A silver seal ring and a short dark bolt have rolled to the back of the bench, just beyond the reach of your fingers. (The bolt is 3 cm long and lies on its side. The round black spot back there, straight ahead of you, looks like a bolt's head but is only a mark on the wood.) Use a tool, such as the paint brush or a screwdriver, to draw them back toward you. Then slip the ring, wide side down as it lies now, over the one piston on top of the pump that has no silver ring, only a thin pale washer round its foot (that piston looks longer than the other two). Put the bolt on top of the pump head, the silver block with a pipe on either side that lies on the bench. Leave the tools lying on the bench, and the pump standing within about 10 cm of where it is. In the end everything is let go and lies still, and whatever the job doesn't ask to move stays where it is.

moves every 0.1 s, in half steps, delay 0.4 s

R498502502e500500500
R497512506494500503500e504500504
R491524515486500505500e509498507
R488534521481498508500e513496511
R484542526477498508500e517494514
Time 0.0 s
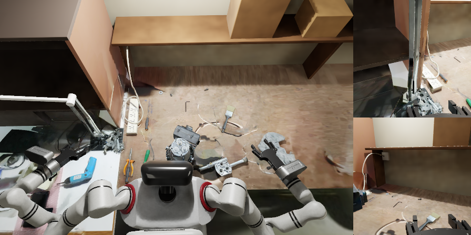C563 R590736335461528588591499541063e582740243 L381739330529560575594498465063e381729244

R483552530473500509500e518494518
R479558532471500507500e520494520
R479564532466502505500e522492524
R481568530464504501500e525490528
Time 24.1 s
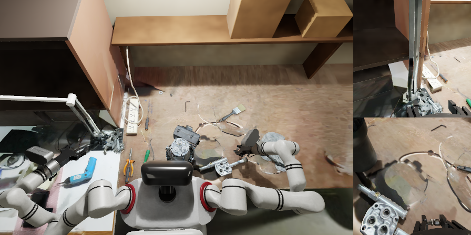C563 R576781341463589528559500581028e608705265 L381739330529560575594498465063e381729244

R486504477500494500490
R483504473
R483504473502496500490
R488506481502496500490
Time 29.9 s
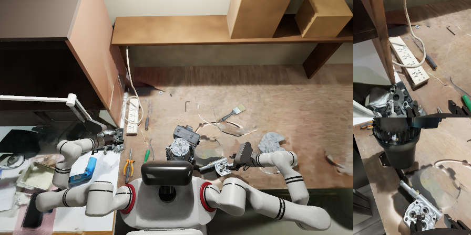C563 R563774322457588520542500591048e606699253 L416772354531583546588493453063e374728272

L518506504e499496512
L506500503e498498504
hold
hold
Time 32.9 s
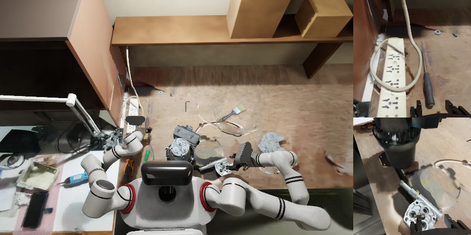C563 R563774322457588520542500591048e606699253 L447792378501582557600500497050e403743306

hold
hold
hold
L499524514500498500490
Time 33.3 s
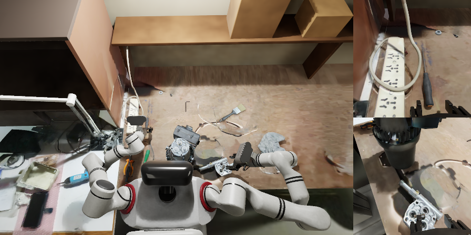C563 R563774322457588520542500591048e606699253 L448793379500582557600500499050e404742307

L499542528500496500490
L500530518500498500494
L503520512e493488509
L501524512e491486513
L497512510500500500460
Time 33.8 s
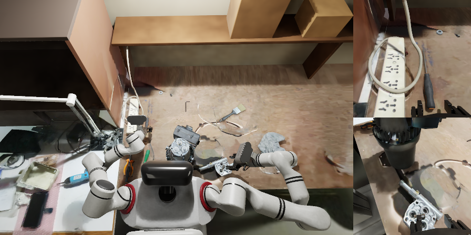C563 R563774322457588520542500591048e606699253 L447795380500582558600500500047e404742307

L500502504500500500460
L500498502500500500473
L500500500500500500482
L498500500500498500482
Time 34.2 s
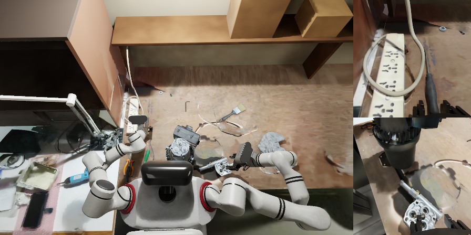C563 R563774322457588520542500591048e606699253 L447801384499582557600500501041e403741308

L498500500500498500482
L502488504
L509478507
L523466514
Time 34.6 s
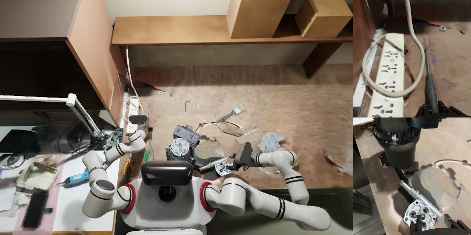C563 R563774322457588520542500591048e606699253 L448801384500582557600500501018e403741309

L530462519
L523476514e511478527
L508494503e499486512
hold
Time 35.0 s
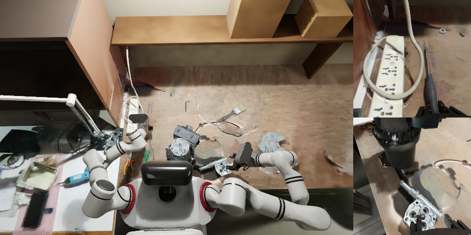C563 R563774322457588520542500591048e606699253 L448798385499582557600500502018e404740311

hold
hold
L505500514501506508490
L511500527499510516490
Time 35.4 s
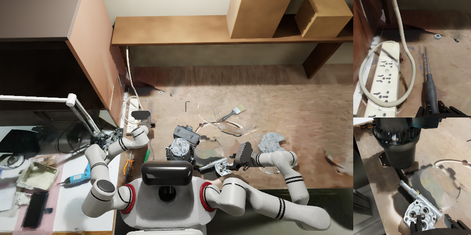C563 R563774322457588520542500591048e606699253 L452795387499582557600500502018e407736315

L520496540500516526490
L525496548501520532490
L524494558501520532490
L518496561501520532490
L508498566501518530490
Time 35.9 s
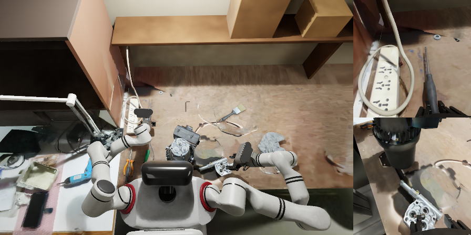C563 R563774322457588520542500591048e606699253 L452795390496582557600506498018e409735318

L500502568501516528490e558464523
L500500546501512516490
L501506532501508510490
L489518533501506512490
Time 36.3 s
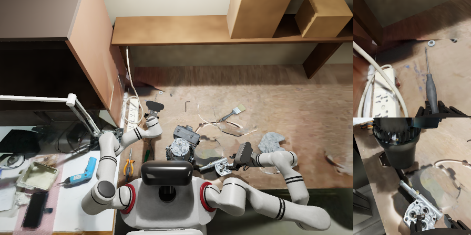C563 R563774322457588520542500591048e606699253 L454795403482579559593533483018e423727326

L492522525501508508490
L497524514500508502490
L501516506500514500490
L506508501498524500490
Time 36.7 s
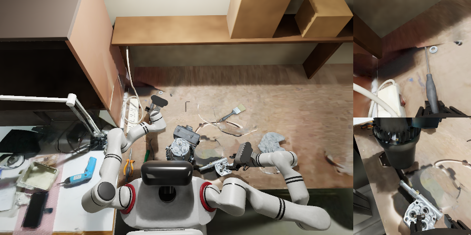C563 R563774322457588520542500591048e606699253 L452796412477576560587544477018e431723329

L508502501498532500490
L504502502500534500490
L504502500500534498490
L504502500498536500490
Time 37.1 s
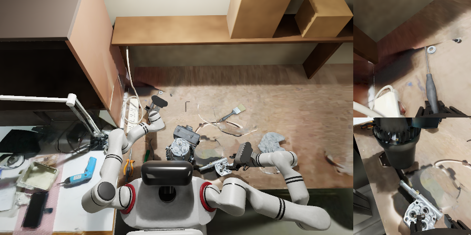C563 R563774322457588520542500591048e606699253 L452800416481575563583547469018e430724328

L504502502498536500490
L506502501500536498490
L508500495500534498490
L509500491500534498490
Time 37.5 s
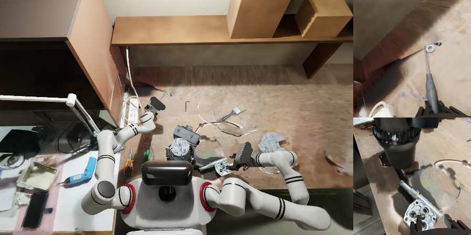C563 R563774322457588520542500591048e606699253 L455800417498576565571547448018e418724327

L515500487498534498490
L513500485498532498490
L514500483500532498490
L512500481500532498490
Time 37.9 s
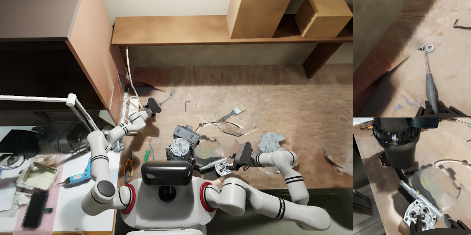C563 R563774322457588520542500591048e606699253 L457800416516576563553547430018e409722325

L510500481498528498490
L508500483498524498490
L508500483498520498490
L508502481496518498490
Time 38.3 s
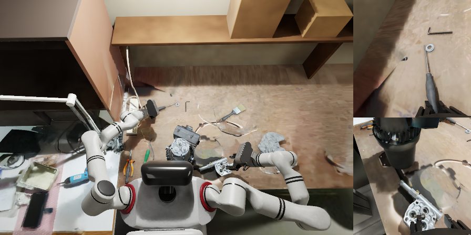C563 R563774322457588520542500591048e606699253 L460800412531576556532548418018e404720324

L505490493498510498490
L500480504
L499462508
L503452506
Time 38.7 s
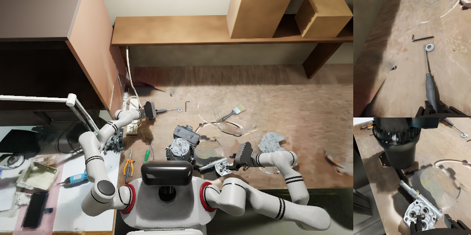C563 R563774322457588520542500591048e606699253 L462799409541577549515548413018e403720324

L502468504
L500490502
hold
hold
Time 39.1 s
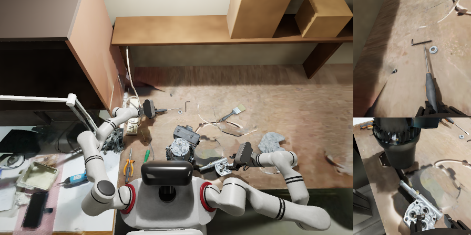C563 R563774322457588520542500591048e606699253 L462794409543577547514546412018e402718324

hold
R496500526500504500500 L500502496496494498490
R493502555500508500500 L501504492491486495490
R493500575502508500500 L503506490489482493490
R491500575502506500500 L501504492489482493490
R491500577502506500500 L501502492491482495490
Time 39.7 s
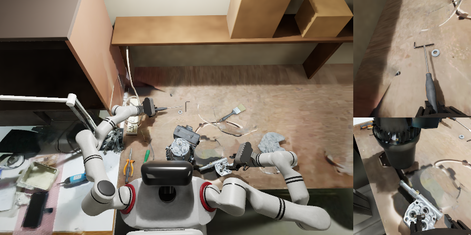C563 R563774322457588520543500591048e606699254 L462792410543577548515546412018e401717324

R493500551 L499502494496488496490
R491498551504506500500 L500502496496490496490
R492502561500510500500 L499504494489482495490
R491500577502508500500 L501506490489482495490
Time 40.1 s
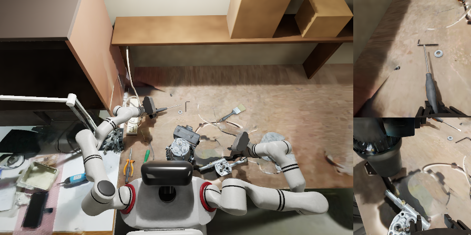C563 R561775336458588522548501588048e609700266 L462793408540579547530537412018e401716325

R491498551 L503502494496490496490
R486500547502504500500 L499504494494490497490
R485506560500508500500 L499504492489482493490
R481502574502508502500 L501506490489480493490
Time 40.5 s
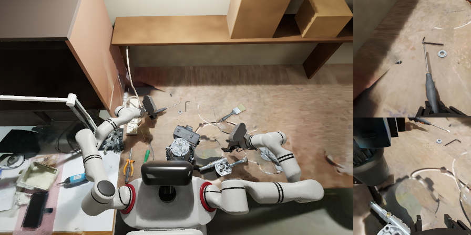C563 R560775346459588524553501585048e609702275 L462794407538580547540532414018e401715325

R486500545 L501504492496490496490
R480502542502504500500 L501504492494490497490
R475508555500508500500 L499504492489482493490
R468504565502508502500 L501504490489482493490
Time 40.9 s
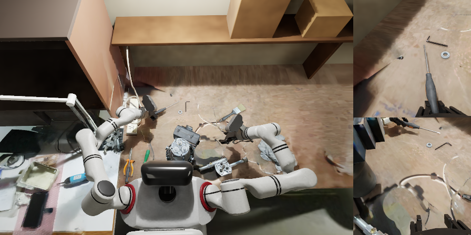C563 R558776359461588527557501582048e607704287 L462795405536581546553523418018e401715325

R461508560502508502500 L505506487489482493490
R455512558502508500500 L505506487489480493490
R455510554502508500500 L505506489489482493490
R451510551502508502500 L505508489489484495490
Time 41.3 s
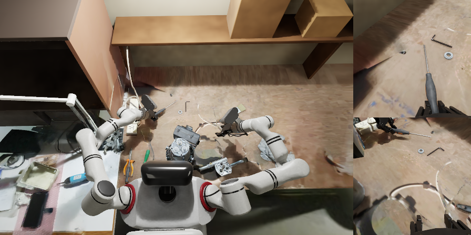C563 R554777370462588529562501579048e604707296 L462795403534583545563516424018e401715325

R444514549502508502500 L505508489491484495490
R440516548502508500500 L505508489491486495490
R462508528 L501508494494492497490
R462508526502502500500 L502510498
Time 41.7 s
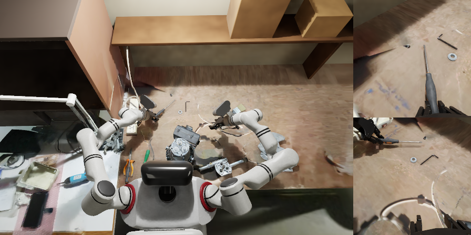C563 R546780381464588532567500574048e598710306 L463797401532584543574506433018e402715325

R453514535500508500500 L504516498
R435514540502506502500 L504520498500498498490
R456508526 L500516498
R458512524500504502500 L502506498500500500519
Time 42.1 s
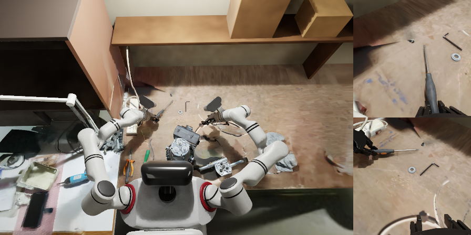C563 R537782389466587535571500570048e591712314 L463798400531586542580501439018e403716326

R451516535500508500500 L502502498500500500519
R435518538502506500500 L502502498500500500515
R454510524
R456514520500502502500 L500486496
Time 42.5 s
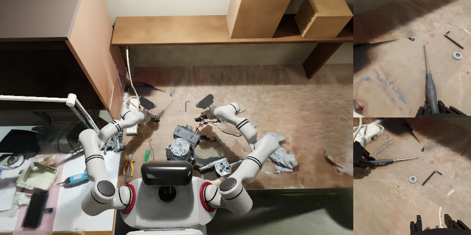C563 R528785395467587537574500567048e584714321 L463801400531585542580500440019e403717325

R448520529500506500500 L497470492
R433522530500506500500 L494462497
R452512519 L494474499
R453514516500502502500 L493472489500500500505
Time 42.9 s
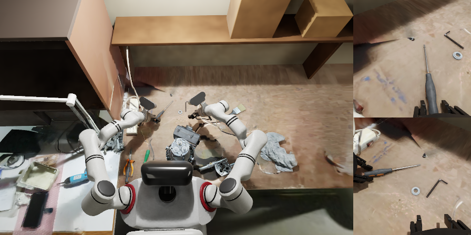C563 R518788401468587538577500564048e574716326 L463800399531585542580500440035e403717325

R450522525 L488464479498500500505
R440522522502502500500 L484464481
R449516515 L487472485
R472506507 L489474485500500500505
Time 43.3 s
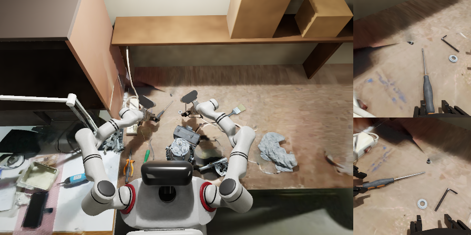C563 R508792406470587539579500561048e563717331 L463794398531585542580500440036e400714325

R492500503 L489476485500498500505
L489480485
L489482489
L489486493
